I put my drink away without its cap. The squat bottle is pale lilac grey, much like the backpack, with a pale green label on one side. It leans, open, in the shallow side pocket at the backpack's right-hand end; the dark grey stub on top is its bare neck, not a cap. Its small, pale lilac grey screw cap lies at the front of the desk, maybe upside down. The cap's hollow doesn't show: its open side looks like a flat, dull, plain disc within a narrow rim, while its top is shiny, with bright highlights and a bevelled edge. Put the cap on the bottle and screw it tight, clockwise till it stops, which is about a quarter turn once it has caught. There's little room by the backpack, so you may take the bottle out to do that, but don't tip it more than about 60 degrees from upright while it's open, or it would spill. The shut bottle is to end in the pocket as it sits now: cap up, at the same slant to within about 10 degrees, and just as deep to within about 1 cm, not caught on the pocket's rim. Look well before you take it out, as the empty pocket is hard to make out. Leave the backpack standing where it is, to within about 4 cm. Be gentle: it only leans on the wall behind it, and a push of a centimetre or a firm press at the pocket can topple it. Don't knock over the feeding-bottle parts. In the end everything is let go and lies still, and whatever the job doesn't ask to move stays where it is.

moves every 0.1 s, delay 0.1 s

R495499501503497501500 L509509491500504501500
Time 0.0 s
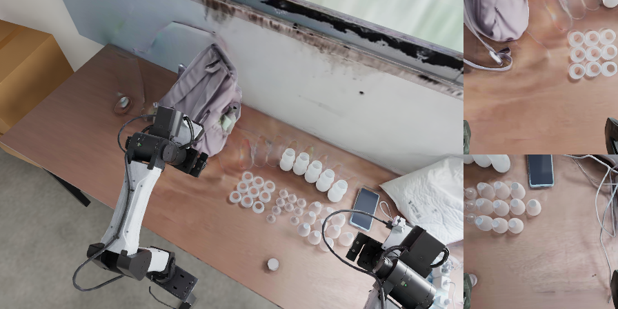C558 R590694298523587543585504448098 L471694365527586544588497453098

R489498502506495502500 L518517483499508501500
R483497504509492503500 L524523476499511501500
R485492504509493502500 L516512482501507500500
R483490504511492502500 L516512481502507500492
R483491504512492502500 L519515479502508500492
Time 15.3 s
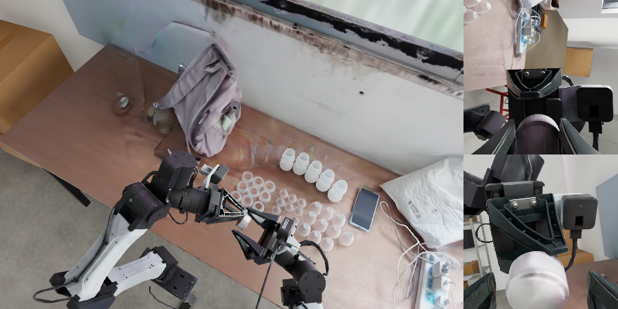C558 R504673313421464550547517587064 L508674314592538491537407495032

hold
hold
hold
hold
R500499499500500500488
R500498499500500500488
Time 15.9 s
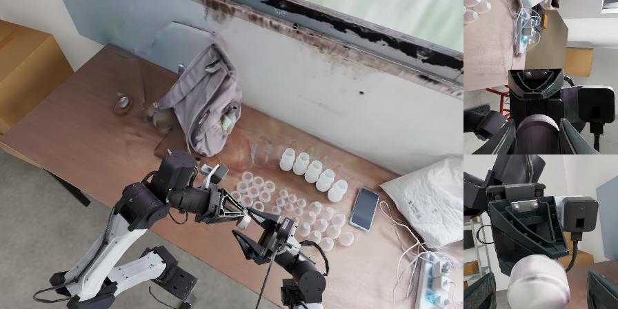C558 R504672313421464549547517587061 L508674314592538491537407495032

R500498499500500500460
R500499499500500500460
R500500499500500500465
R501500499500500500466
R500500499500500500466
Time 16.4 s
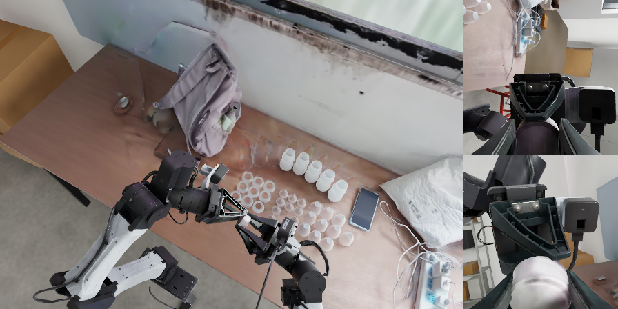C558 R503672313421464549546516587035 L508674314592538491537407495032

L500501500499501500534
L500501500500501500534
L500501500500501500527
hold
hold
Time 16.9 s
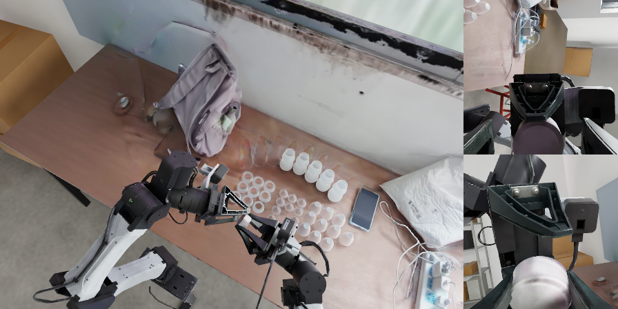C558 R504672313421463549547516587035 L508673314592537491537407494064

hold
L487496504
L474490510
L477491523508498503500
L487497531518499504500
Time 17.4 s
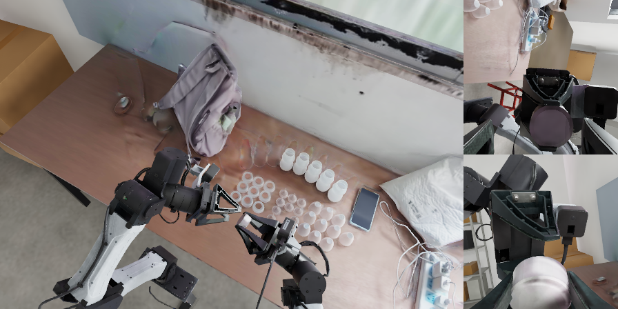C558 R504672313421463549547516587035 L502674316591542492542409502064

L496510537523498509500
L498519539523495513500
R507506504498500494490 L498524543523492516500
R514511508496500489490 L497527544521489518500
R519510509498500485490 L497531543519489519500
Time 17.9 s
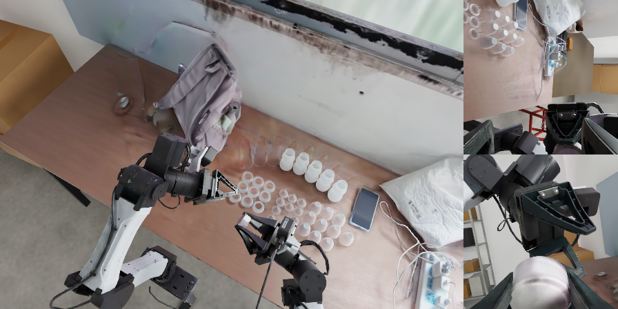C558 R504674314420468551547519586035 L501677330586551508552416481064

R519507506501498483490 L497535544517488520500
R518508505501497482490 L496538546517487521500
R517510505501497482490 L495537546517486521500
R518511506502497481490 L494537545517486521500
R519511507503497481490 L493536545517486521500
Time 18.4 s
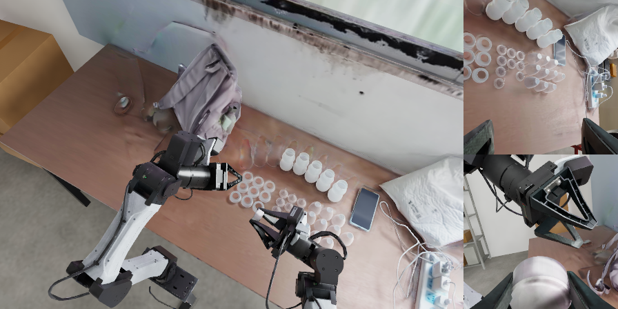C558 R513680319416489553551519584035 L502686346572561531569435469064

R519510508506497480490 L493536545517485521500
R519508508508496479490 L492535545518485521500
R520506509511496478490 L491535545518485522500
R522504511514496477490 L490535544518485522500
R522504512516495477490 L489534544518485522500
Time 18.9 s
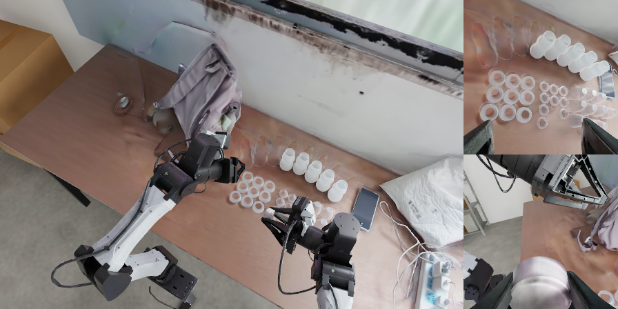C558 R521689322415515551553523582035 L503696362554563555584458466064

R523506515517495476490 L488534542517485522500
R525508517516496476490 L488533541517485522500
R527511518514497476490 L488533540517485522500
R528513519511498476490 L488533539517485523500
R528515519508498477490 L487533538517485523500
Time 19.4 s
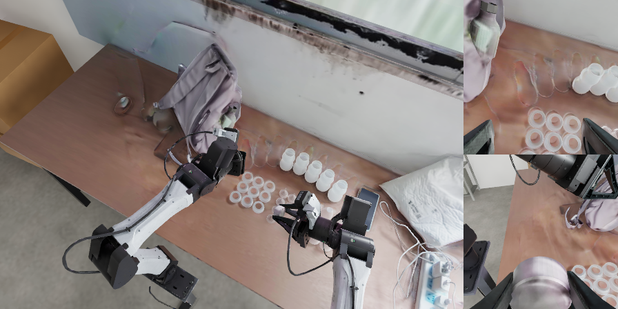C558 R528693326418533547552509585035 L503706379533555576594483472064

R528517518505498477490 L486533537517485523500
R529518518503499478490 L486533535517485524500
R529519518501499479490 L486533534516485524500
R530520517499500480490 L486534532515485525500
R530520516498500480490 L485535531514485525500
